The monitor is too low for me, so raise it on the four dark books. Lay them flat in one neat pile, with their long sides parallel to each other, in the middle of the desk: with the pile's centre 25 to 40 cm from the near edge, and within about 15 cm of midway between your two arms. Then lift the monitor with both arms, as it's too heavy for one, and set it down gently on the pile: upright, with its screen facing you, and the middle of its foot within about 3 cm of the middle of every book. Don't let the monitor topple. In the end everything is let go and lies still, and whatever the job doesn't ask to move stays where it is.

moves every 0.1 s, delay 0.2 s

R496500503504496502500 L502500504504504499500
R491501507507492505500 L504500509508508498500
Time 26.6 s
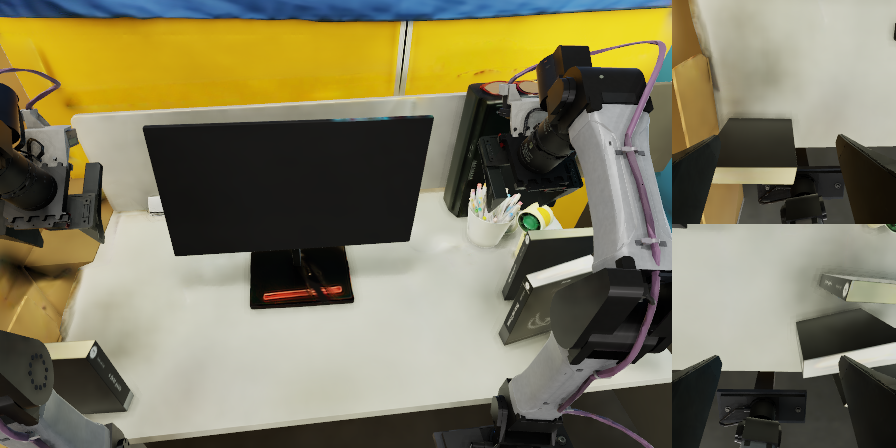C543 R574616393495587548599498514087 L398617372495588548600500510087

R484501510513486509500 L509499515514514496500
R478498511518481512500 L513494517519519495500
R472497510520477514500 L516492517523523494500
R469497510521474515500 L519492519524526493500
R467498510521472516500 L521493519524528492500
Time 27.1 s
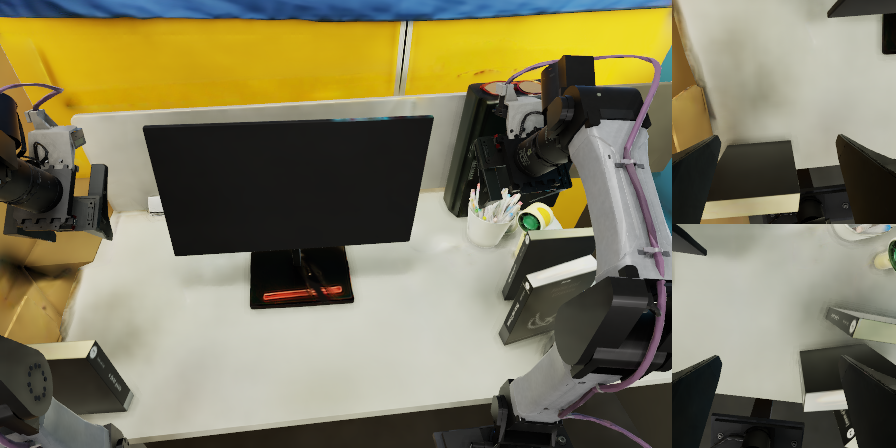C543 R571618399483579559597502525087 L399619378504581558600496499087

R465499510521471517500 L522493520525529492500
R464498508521470517500 L523493520526529492500
R464497506522470517500 L525491518526529492500
R465495505522470517500 L525490516526530492500
R466495502521469517500 L525489515527530492500
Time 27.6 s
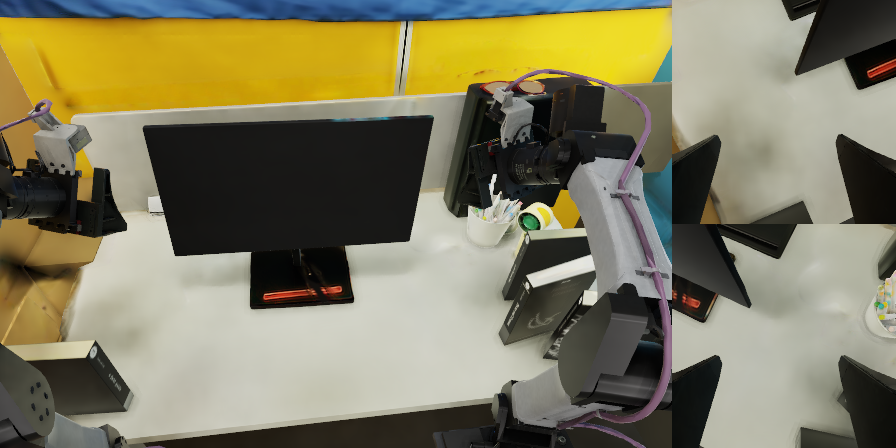C543 R561620408452553570584506554087 L403621388529559575595493468087

R468495500520469516500 L524489514527530492500
R470496499519470516500 L523491513526530492500
R474500498515473514500 L521494511522528492500
R477504495509476513500 L519497508519525492500
R483505493503481511500 L515496504515520493500
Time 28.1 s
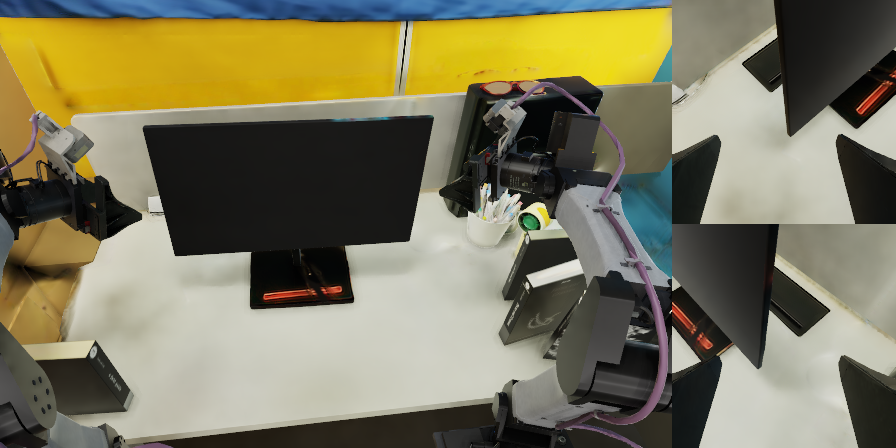C543 R551618414423519561560493579087 L409620397557530576579504439087

R487505491499485509500 L512495500511516494500
R491505491496490507500 L508495497506511495500
R495504492495494505500 L505496496503507496500
R497504494495496503500 L503497496501504497500
R498503496496497502500 L501498497501503498500
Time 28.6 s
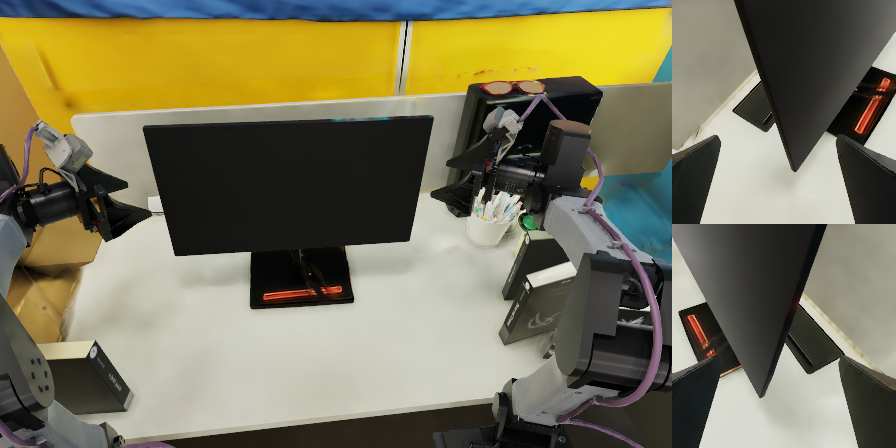C543 R547618414412506547546488588087 L413619401573515567566512426087

R499503497497498502500 L500498497501502498500
R499503498 L500498497
R500502499 L500499498
hold
hold
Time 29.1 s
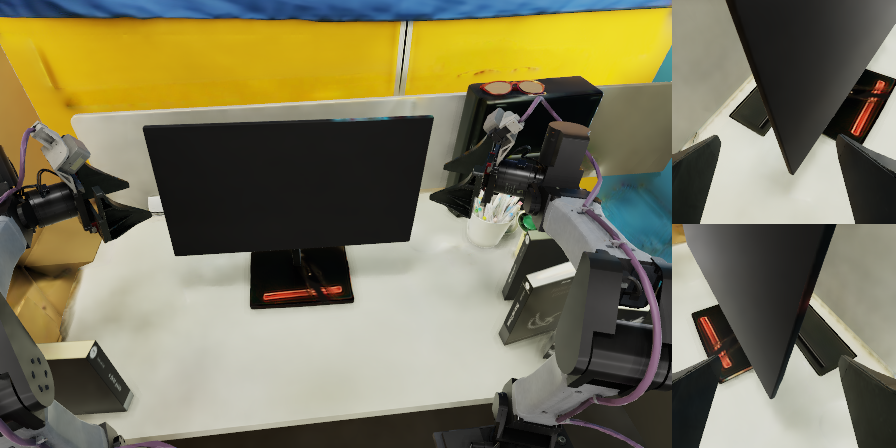C543 R546618413410505544543492590087 L413619400574513566565512425087

hold
hold
hold
R494501505500500499494 L504501505500500500494
R488501509500500499494 L509502509500500501494
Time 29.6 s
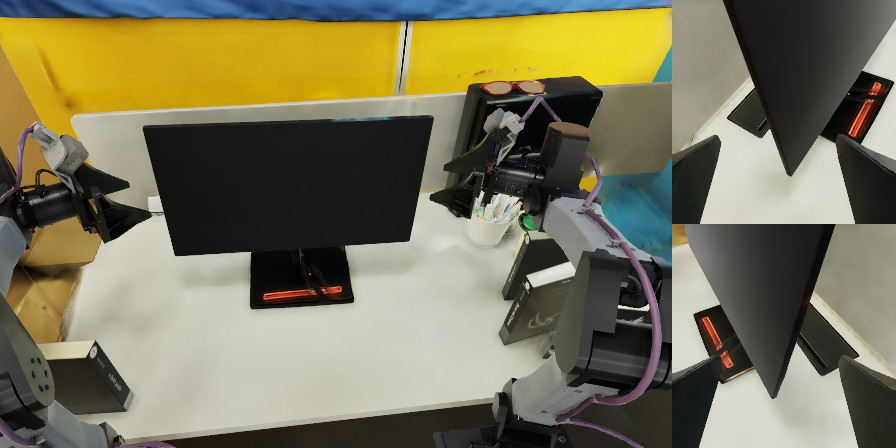C543 R546619413410505544543493590087 L413619400575512565564511424087

R482501514501500499486 L515504513498499500486
R478497516502500499490 L517506516497498500489
R480496516501501500494 L516507516496498499493
R487494513 L510507511496497499500
R490492512501503500480 L508507510496497499480
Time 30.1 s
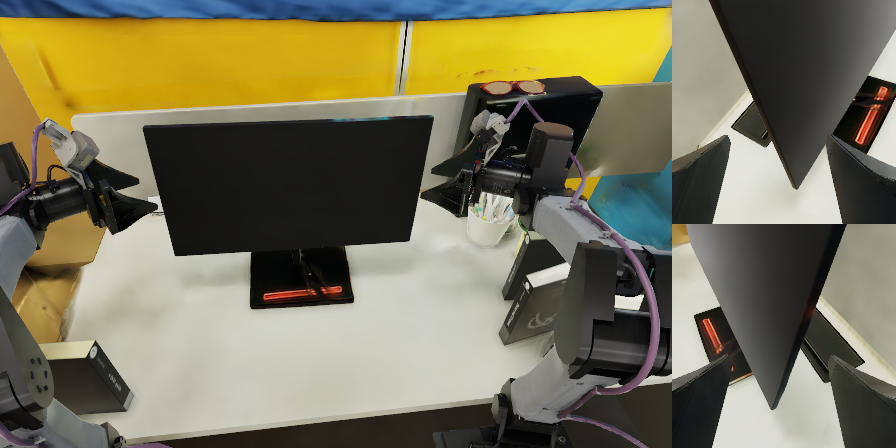C543 R541621416409506541541493591071 L417618403576511565563514424072

R490490511502503499480 L508506510497497500480
R488490511502502499489 L509504510498498500488
R489489511503502499500 L508505510
R490488511503502499500 L508505509
R490487511504502499494 L508505509498498500493
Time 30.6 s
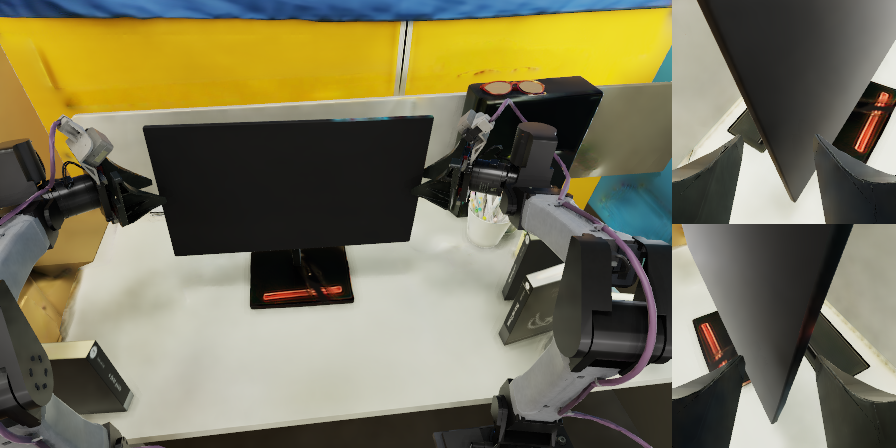C543 R536623418409506541541496591052 L420619407575511565564512424052

R490487511504502499494 L509505509498498500493
R492487509504502499500 L506504508
R495487508504502500460 L504504506498498501460
R497486507504502500460 L502503505499498501460
R497487505503501500473 L503502504499498501473
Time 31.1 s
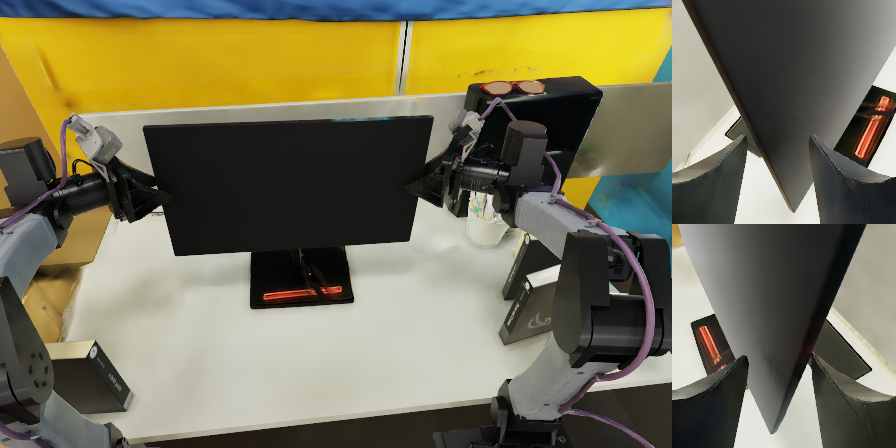C543 R534623420409507542541496591037 L422620408575512565564511424037

R496488505505501499477 L507502501499501500483
R496487505506501498477 L507502501500501501483
R497488505506501498477 L507502501500502501483
R497488505506501498490 L507502500
R497488504507501498490 L507502500
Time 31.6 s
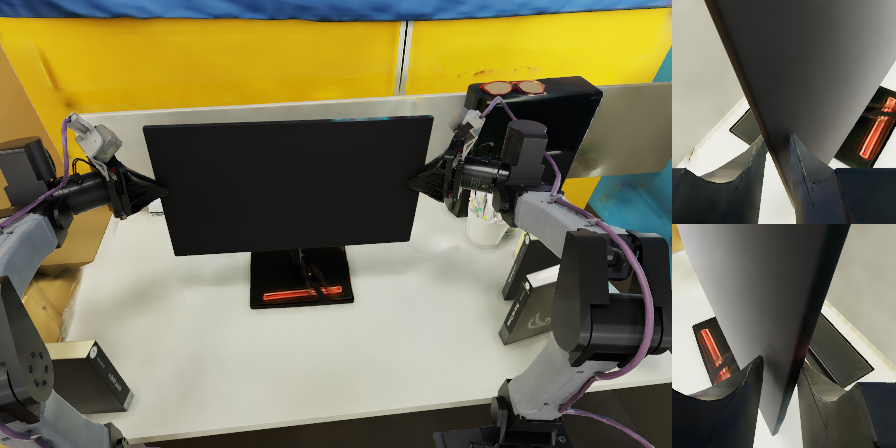C543 R534623420410507542542499591024 L421620409573512567567511426018

R497488504507501498490 L507502500
R497488504507501498490 L506502500
R497488505507501498490 L506502500
R497488504507501498490 L506502500
R497488504507501498490 L506502500
R497488504507501498490 L507502500
R497486504506501498490 L506499500
R497484504506501499490 L505496500
R498482503506500499490 L505492500500501501490
R498480503505500499490 L504488500
R498475503505500499490 L504482501
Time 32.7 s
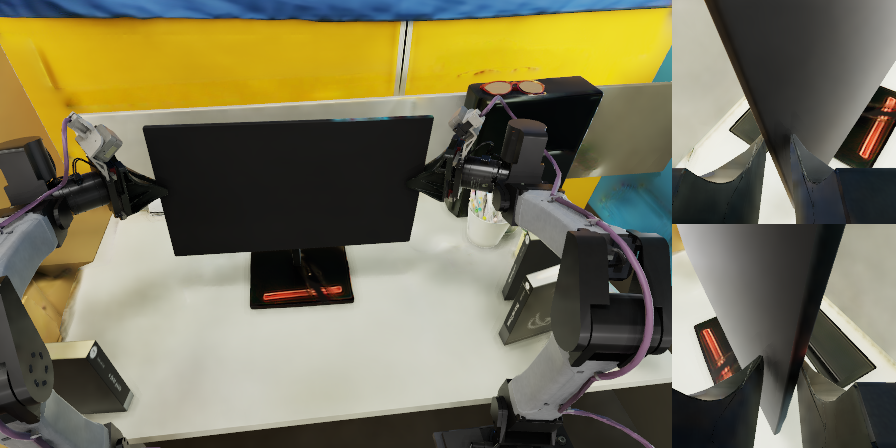C543 R534623420410507542542500591023 L421620409573513568567510426018

R498469502506500499490 L503476501
R499464504507500499490 L503469502504502501490
R499458505509499499490 L503463504506502501490
R499454512512499499490 L503459510508502502490
R498450516513499499490 L503455515510502503490
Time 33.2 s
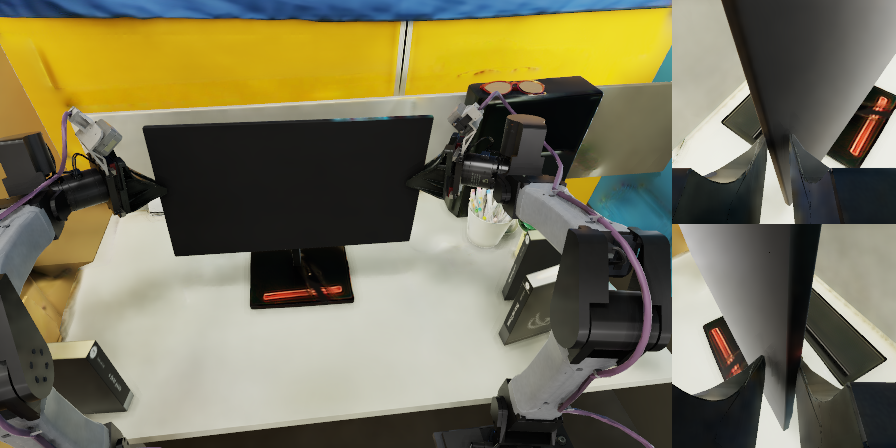C543 R534623421410511542543508590021 L421620409572516567568503427016

R498450523515499500490 L503454523511501504490
R498450529516499499490 L503455528513500504490
R499453536517499499490 L504457535514500505490
R499456542518499498490 L504461539515500506490
R500460543519500498490 L504464541516500507490
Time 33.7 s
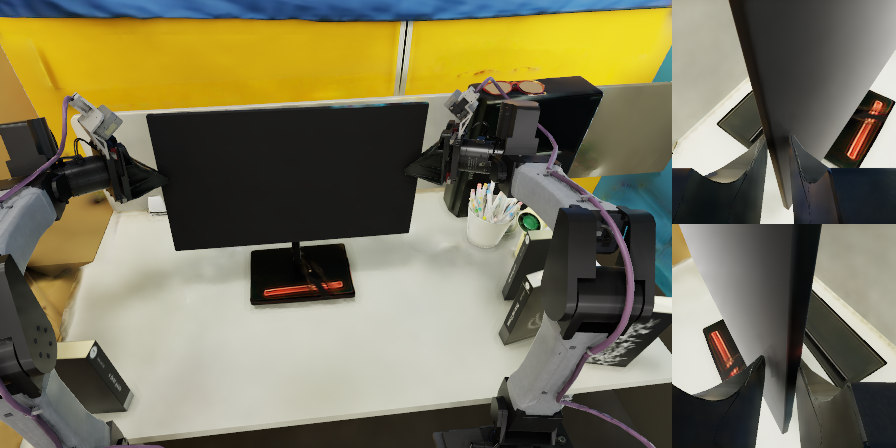C543 R534621429409512539541514590021 L420618416573517566568496427016

R501464541521501496490 L506468539515499508490
R502466533521503496490 L507471531515499508490
R502469531521504495490 L507473527514499508490
R503471529521505495490 L508475525514500508490
R503472530522505494490 L509476525514500508490
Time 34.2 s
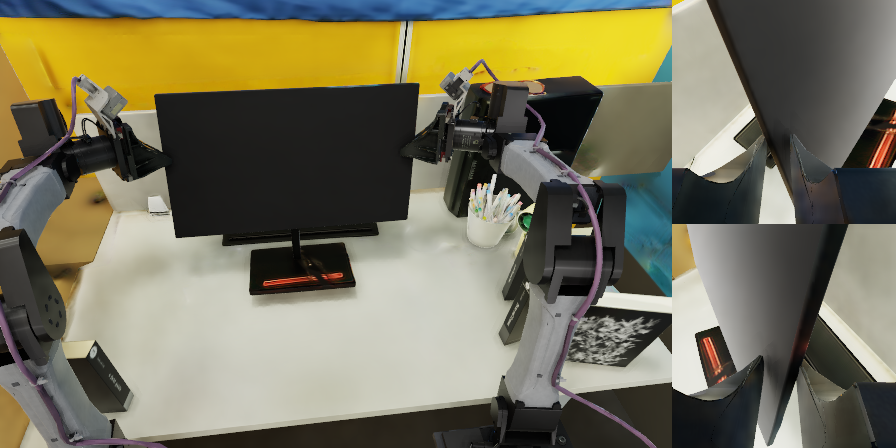C543 R533619441407509534535518592023 L419616428572516567569496427017

R504473527522505494490 L509477522514500508490
R504473526522506494490 L510478520514500508490
R505474524522506493490 L510479518513501508490
R505475524522506493490 L510480518513501508490
R505476524523506493490 L511480518513501508490
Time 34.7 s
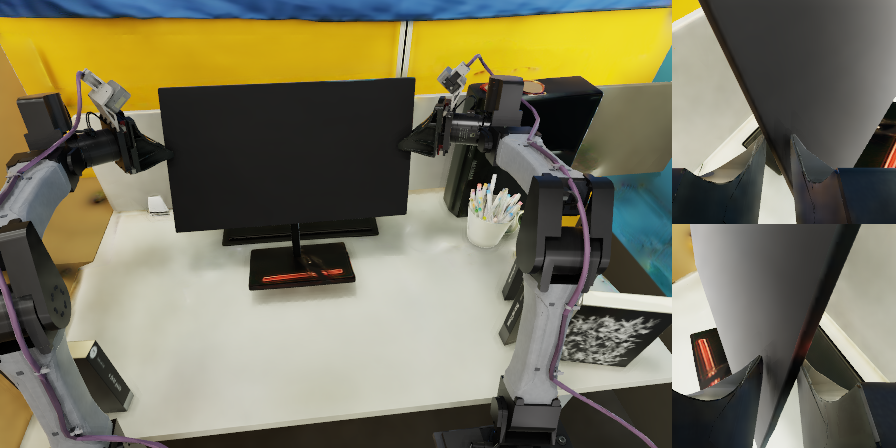C543 R532618446406508533534519592025 L418616433571516568570497428018

R505476523523507493490 L511481517513501508490
R505477523523507493490 L511482516513501508490
R506477521523507493490 L511481514513501508490
R506477520522507493490 L511481513513501508490
R506477519522507493490 L511481512512501508490
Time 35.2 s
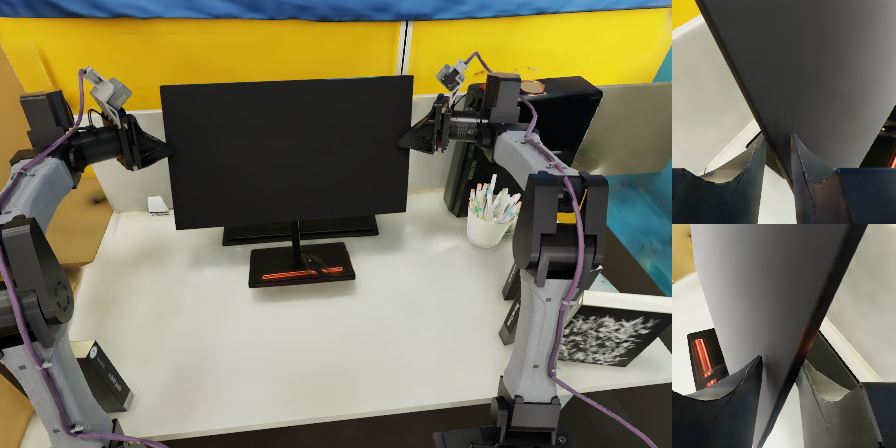C543 R532618448406508532533519592025 L418616435571515569570497428018

R506477519522507493490 L512481512512501508490
R506477518522507493490 L512481511513501508490
R506477517522507493490 L512481511513501508490
R506477517522507493490 L512482510512501508490
R506477517522507493490 L512482510512501508490
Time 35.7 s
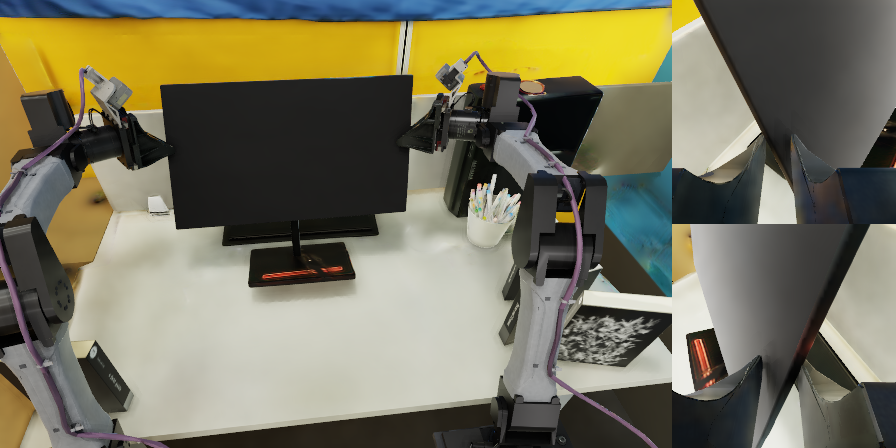C543 R532619449406508532533519593025 L418616436571515569570497429019

R505479512522507493490 L511483506512502508490
R505481508522507493490 L511485502512502508490
R505484500522508493490 L510488496512502508490
R504487492520508493490 L510491490512502508490
R503491483517508494490 L509494482511503507490
R502494479515507494490 L508498479510503507490
R501497475513506495490 L507501477508503506490
R499501474512505495490 L506503477507503505490
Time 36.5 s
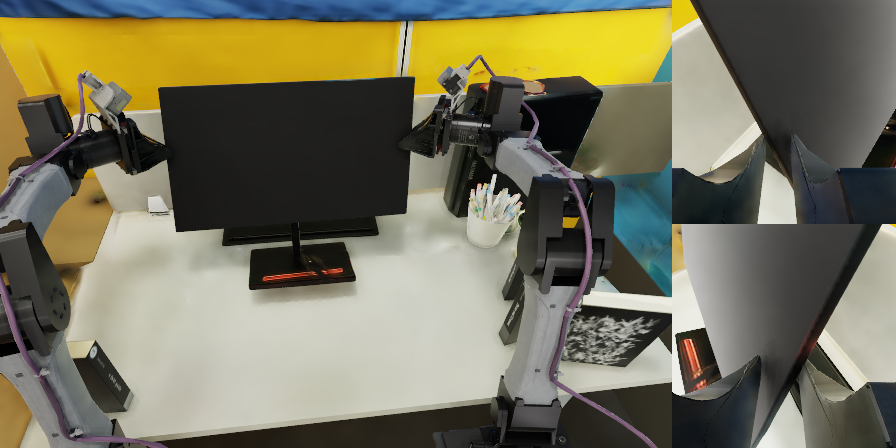C543 R532618445407507536537509593027 L418616431571514569570503428018

R499503473510504496490 L505505477506503504490
R498504472508504496490 L505507477505503503490
R498505471507503497490 L505508477504502503490
R498506470506502498490 L505508477504502503490
R498506471505501498490 L505509480503501503490
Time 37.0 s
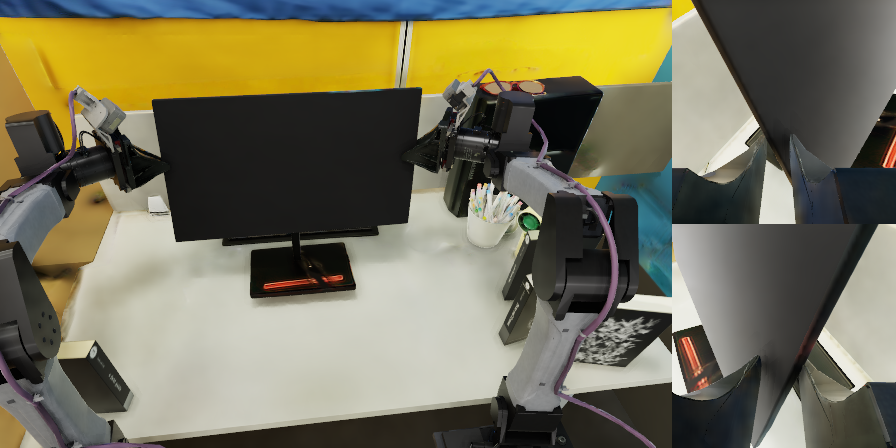C543 R533619436409506540541501591027 L419616422572511568568509427017

R498506472504500499490 L505508482503501502490
R497504479503500499490 L504507489503501502490
R497504480 L504507491
R496504481 L504506491
R496503482 L504506493
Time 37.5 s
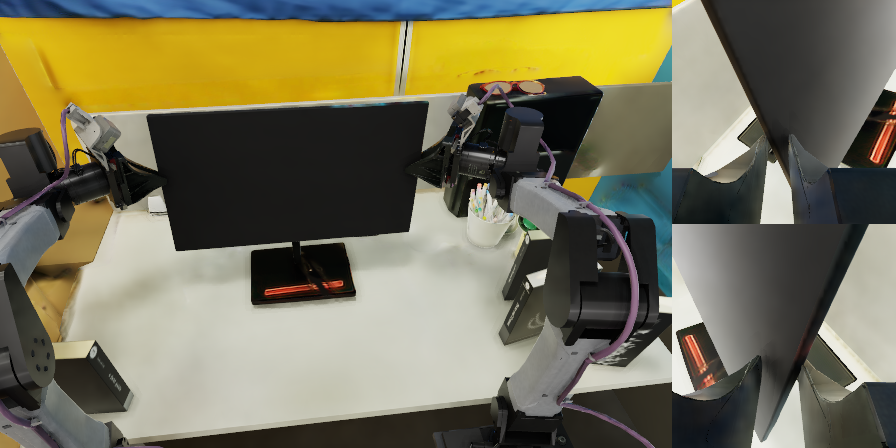C543 R534620428410505543543496590026 L420618414573510568567512427015

R496503483 L504505494
R496503483 L504505494
R496503482 L504505494
R496502482 L504505494
R495502482 L504505495
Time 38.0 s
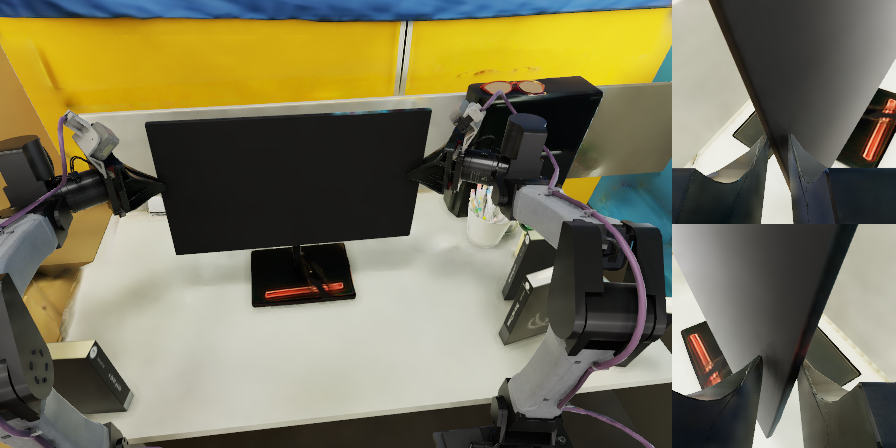C543 R535621424410505544544497590025 L420619410573510568567511426014

R495502483 L504504496
R495501485502498499490 L503504497
R495501485502498499490 L504504498
R495501485502498499490 L504504498
R495501485502498499490 L504504498
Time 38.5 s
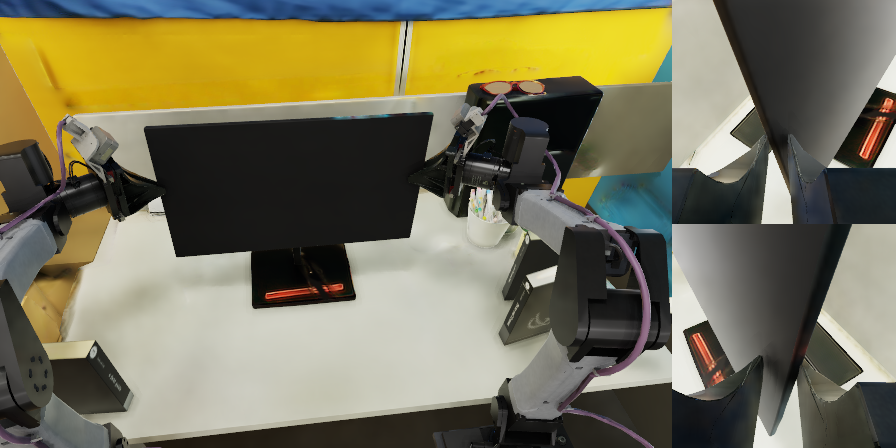C543 R535622423411505544544496590024 L421619408573510568567512426014

R495501485502497499490 L504504498
R495501485502497500490 L503504498
R495501485502497500490 L504504498
R495501487502497500490 L504504498
R495501489501496499490 L503504498
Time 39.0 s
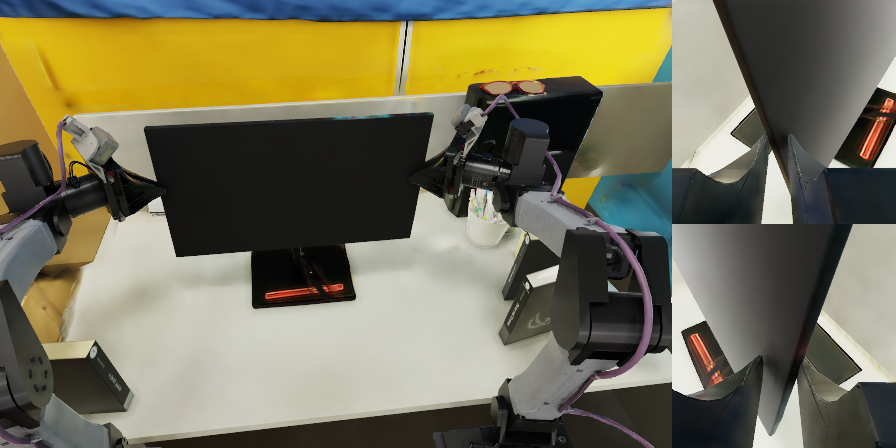C543 R535622422411505546546496589024 L421619408573510568567512427014

R495501489501496499490 L503504498
R494501489501496499490 L503504498
R495501489501496500490 L503504498
R495501489501496500490 L503504498
R494501489501495500490 L503504498
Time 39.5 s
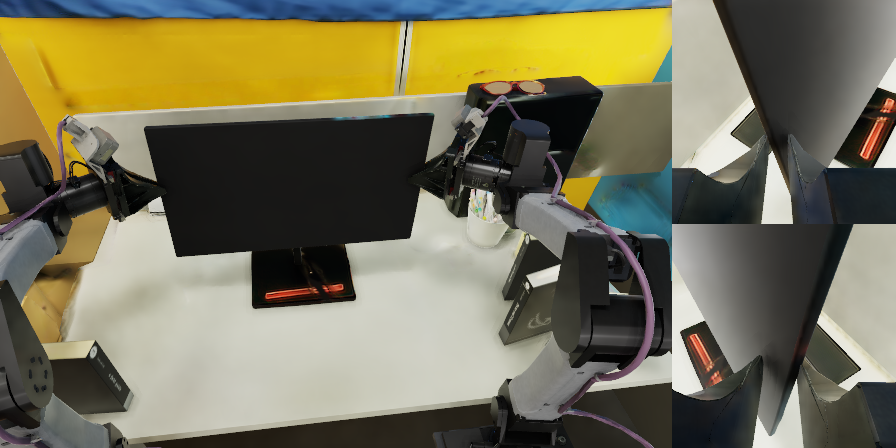C543 R535622422412505547546496588024 L421619408573510568567512427014

R494501490501495500490 L503504498
R494501490501495500490 L503504498
R494501490501495500490 L503504498501501502514
R494501490501495500490 L503504498501501502508
R494501490501495500490 L503503498501500502506
R494501490501495500490 L500498499
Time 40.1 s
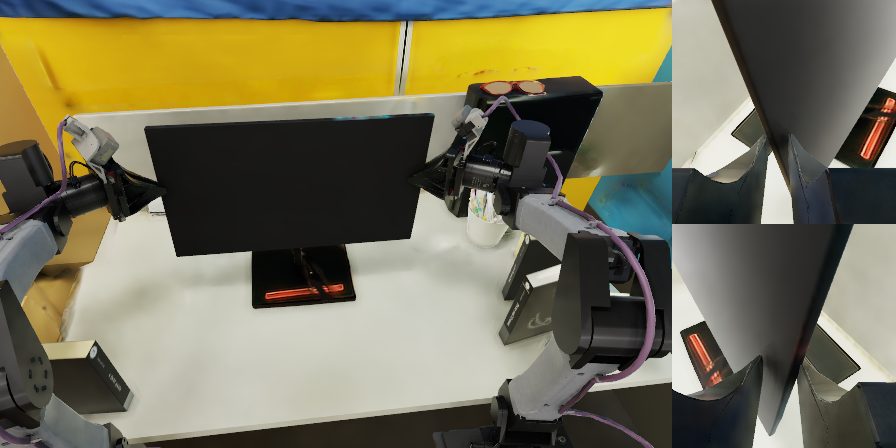C543 R536622422412505547547496588024 L422621408573510567566512426024

R494501490501495500490 L500497499
R494501490501495500490 L500496499
R494501490501495500490 L500496499
R494501491501495500490 L500496499500500500510
R494501491501495500490 L500496499500500500510
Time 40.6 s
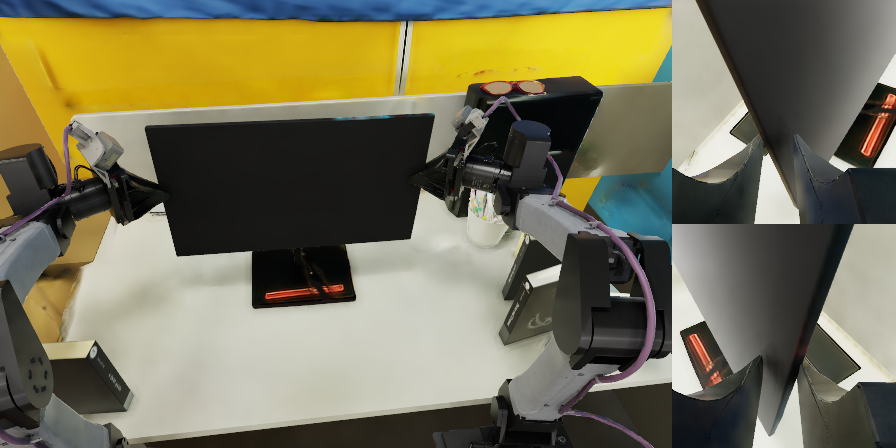C543 R536622422412505547547496588024 L422621408573511567566513426022

R494501491501495500490 L500496500501500500507
R494501491501495500490 L500496501
R494501491501495500490 L499497501
R494501491501495500490 L499497501
R494501491501495500490 L501497502501500500510
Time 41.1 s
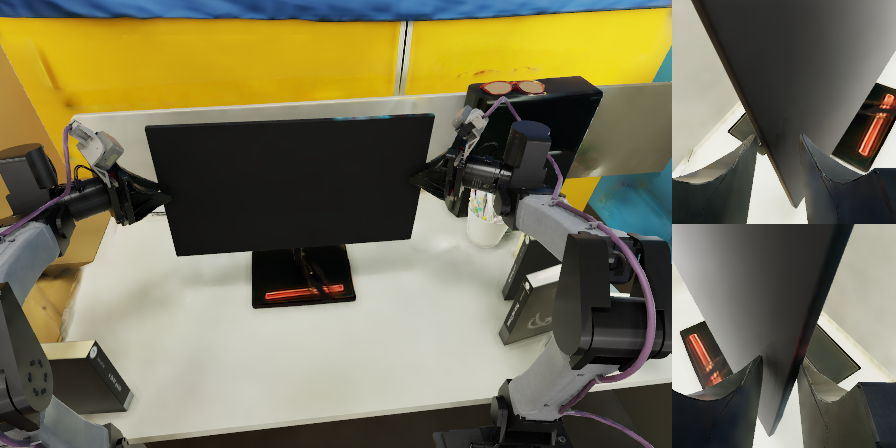C543 R536622422412505547547496588024 L422621408573511567566513426031

R494501491501495500490 L502498503500500500510
R494501491501495500490 L505499504499500500509
R494501491501495499490 L506499506
R494501491501495500490 L506499507497499500500
R494501491501495500490 L503499507497498500500
R494501491501495500490 L501498508
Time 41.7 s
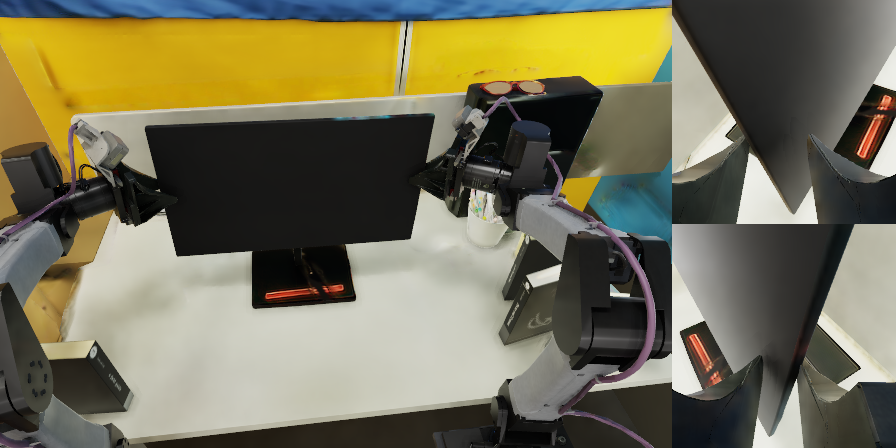C543 R536622422412505547547496588024 L424621408574511566565513425043

R494501491501495500490 L502498509
R494501491501495500490 L502498508498499500460
R494501491501495499490 L501498507498500500460
R494501491501495500490 L505499501498503498474
R494501492501495500490 L506500501499504499475
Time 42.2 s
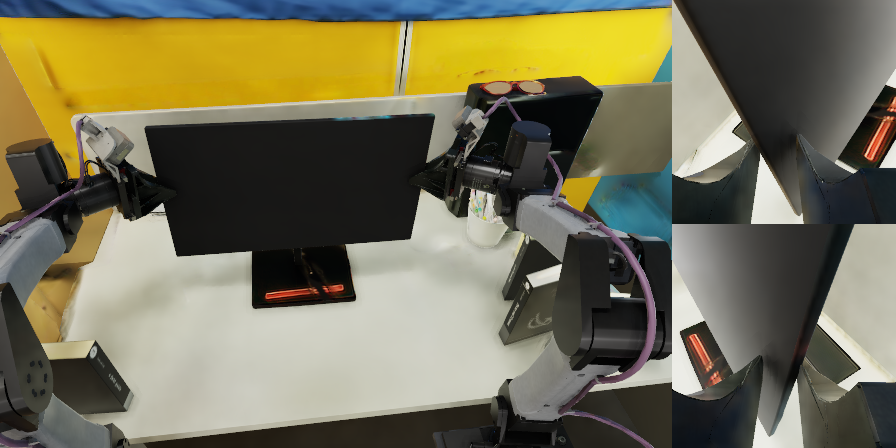C543 R536622421412505547547495588024 L424621410571513570569512428026

R494501492501495500490 L507500501499504499475
R494501492501495500490 L506499501500504499490
R494501492501495500490 L506500501500504499490
R494501492501495500490 L506500501500504499490
R494501492501495500490 L506500500500504499490
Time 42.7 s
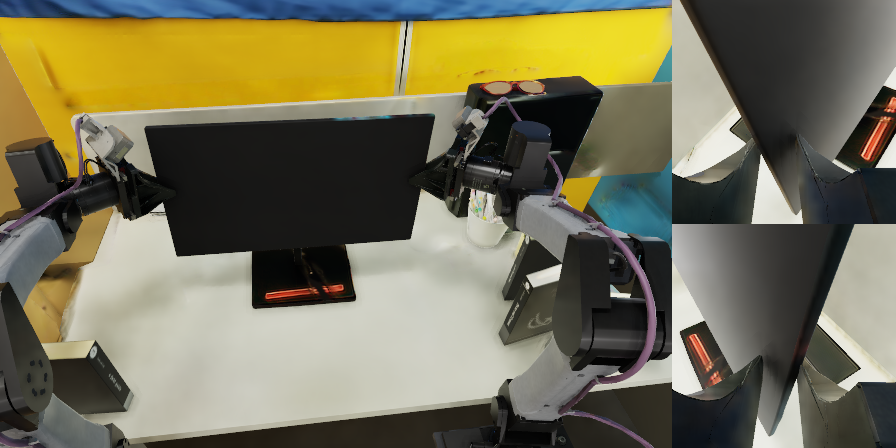C543 R536622421412505547547495588024 L424621410571514570569512428026

R494501492501495499490 L506500500500504499490
R494501492501495499490 L506500500500504499490
R494501492501495500490 L506500500500504499490
R494501492501495500490 L506500500500504499490
R494499492500495499490 L506498500500503499490
R495496493500495499490 L505495500500503499490
R495492494500495499490 L505492500500503499490
R496488496500494500490 L504489500
R497483497500494500490 L504484500
R497477498500494501490 L503480500502502500490
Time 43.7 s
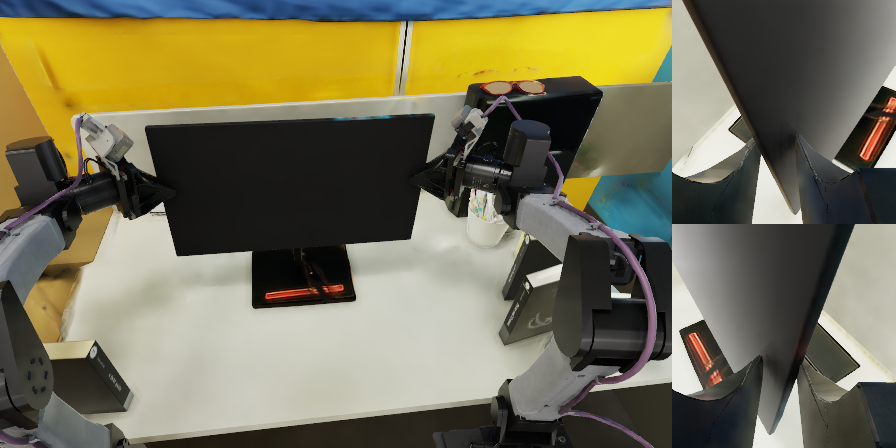C543 R536622422412506548548496588024 L424621410571514569568510428025

R497470499501494501490 L503473500503502501490
R498463500502494502490 L503466500505502501490
R497455500504494502490 L503458500507502502490
R498446500507494502490 L503450500509502502490
R498437499509494502490 L503441500511503503490
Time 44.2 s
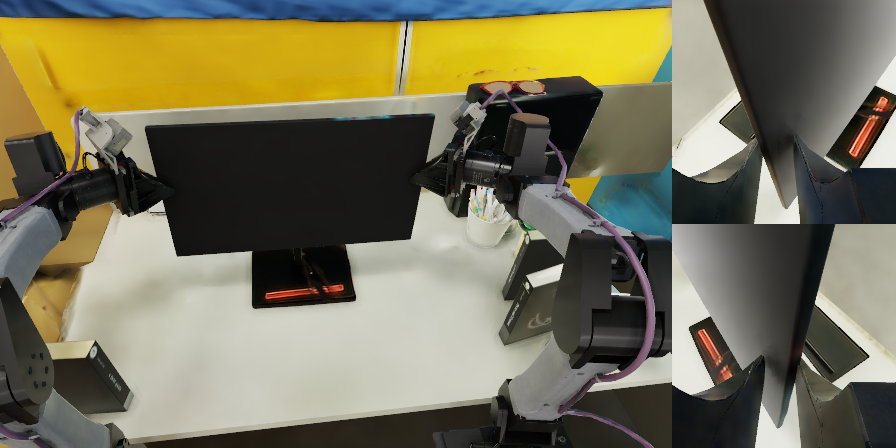C543 R536622422412511547547503588021 L423621410570518569569503428022

R498428499512494502490 L504432500514503503490
R498429498515495502490 L504432500518503504490
R498424496516495502490 L504426497520503504490
R498429495516495502490 L504428495520504504490
R498425494515495503490 L505422495519504504490
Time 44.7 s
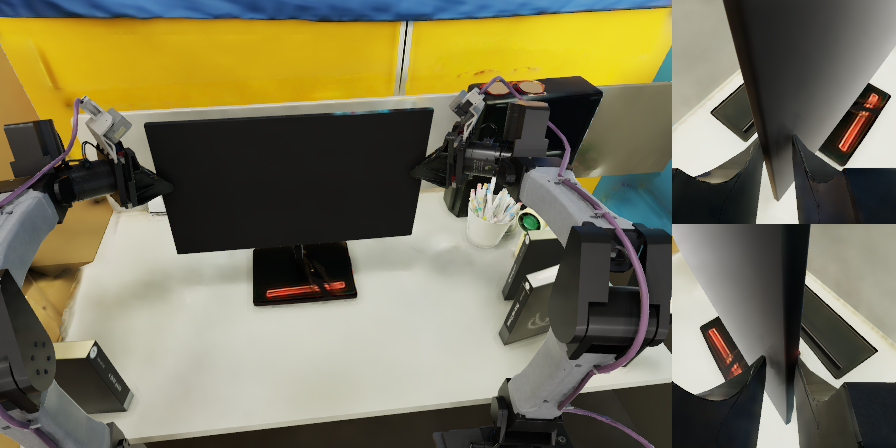C543 R536618423412515545547509588020 L423619411570523568570496429021

R498432494514495503490 L505427494519504504490
R498432493514495503490 L505427494520504504490
R498432493514495503490 L505427493520504504490
R498434492513495503490 L505428492519504504490
R498435491513495503490 L505430491520504504490
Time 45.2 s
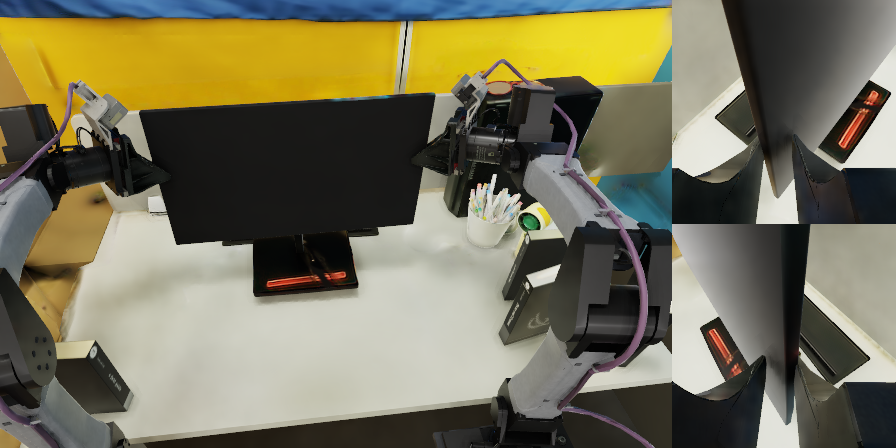C543 R536612424412515546547507588020 L423613412570523568570496429020

R498439491514495503490 L505434491520504504490
R498442491514495503490 L505437491520504504490
R498445491513495503490 L505439491519504504490
R498445491513495503490 L505439491519504504490
R499444491513495503490 L505439490520504504490
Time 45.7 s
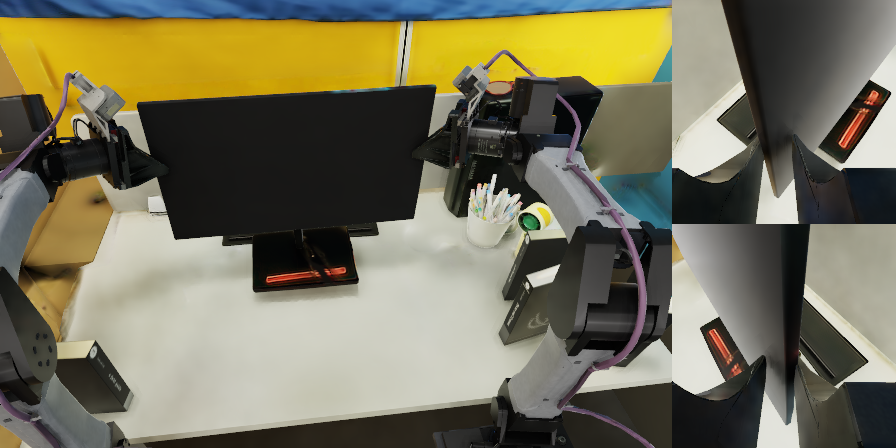C543 R536609424412514546547507588020 L423611413570523568570496429020

R499444490514495503490 L506439490520504504490
R499447490513495502490 L506442490519504503490
R499455489511495502490 L505450489517504503490
R498466489508496502490 L505460488513503503490
R497479490505497501490 L504471488510502503490
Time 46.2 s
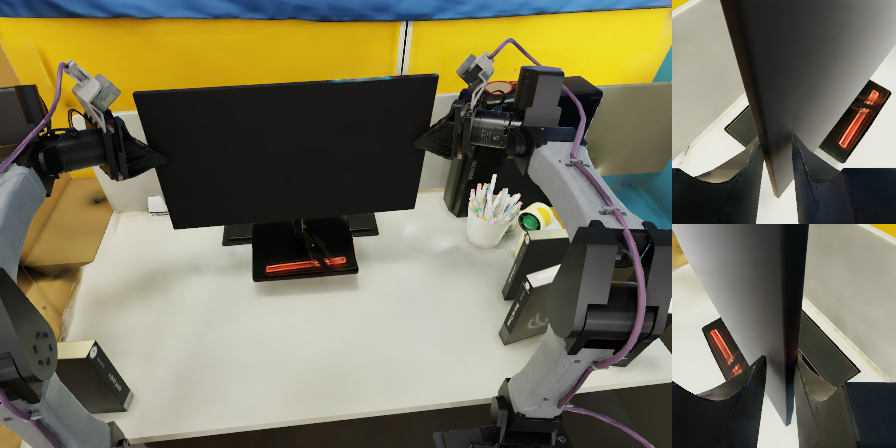C543 R536601424411510545545501589019 L423603414571518568569502428020

R497488492 L503481492507502502490
R497493493 L503491496504501502490
R497495495 L503496500
R497496496 L503499501
R497496496 L503499501
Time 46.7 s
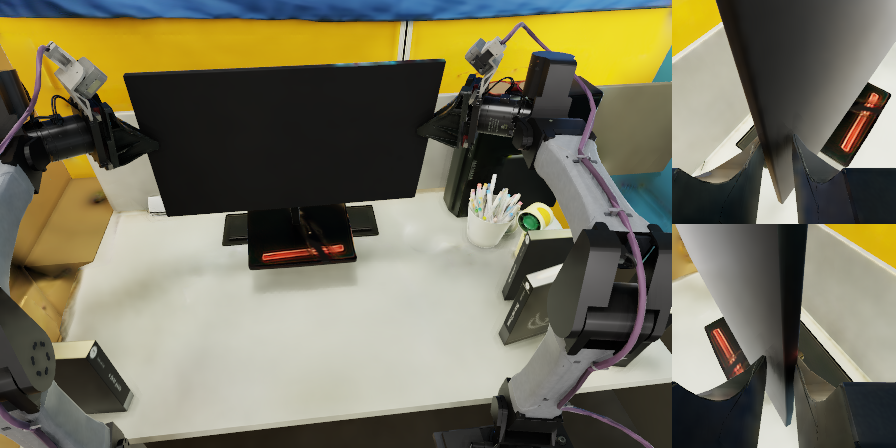C543 R536596423410507543543500590019 L423596410571514569568508427020

R497496496 L503499501
R497499502502500499490 L502502507
R497502509 L502505512501500501490
R496506518501499499490 L502510521500500501490
R496511528500499499490 L501515529499499501490
R495521539498499499490 L501524539496499501490
R495531546496499498490 L500536547493498500490
R494535549496500498490 L500542551492498500490
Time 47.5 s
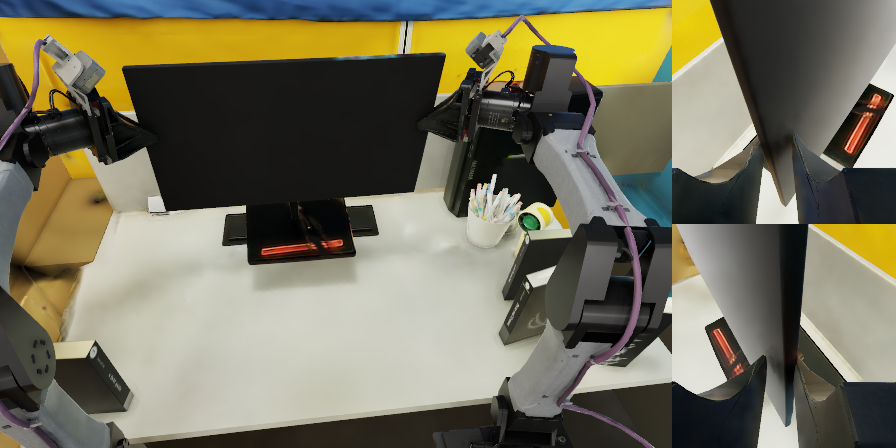C543 R536594426409506542542500591019 L423593412571512569568511428021

R494534545497500497490 L499543548492497500490
R494527534498501498490 L499535538493497500490
R495520528 L500529532494497500490
R495515524500501498490 L500524529495497501490
R495514524 L500522528496497501490
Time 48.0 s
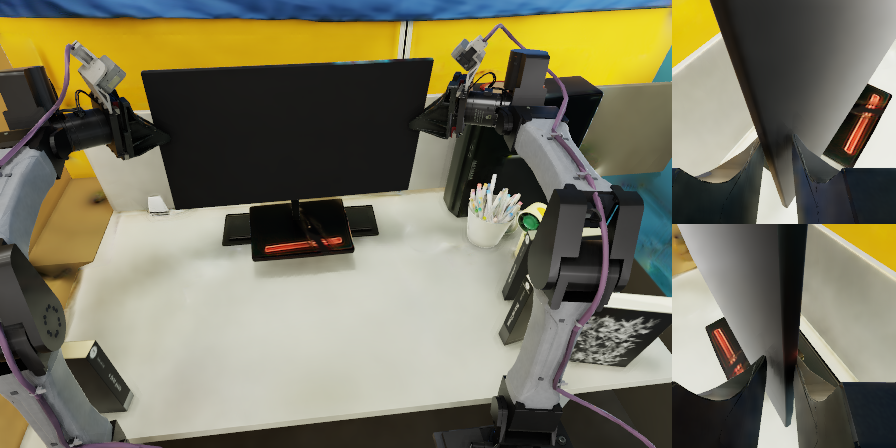C543 R535604440408509539540505592019 L423602425571515568568507427020

R495515522 L500524526496497501490
R495518519 L500527524495498500490
R496520518498501498490 L500529524494498500490
R496519518498501498490 L501528524494498500490
R496518517499501498490 L501527522495497500490
